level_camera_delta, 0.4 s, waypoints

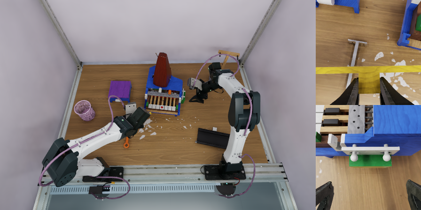R 186 862 561, -66 75 7, 12 0 99, 81. L -134 854 403, -8 78 62, 99 -2 15, 21. Camera 968, -1 87 50, 100 1 0

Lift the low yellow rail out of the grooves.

R500500500500500500501 L352550531500461503479
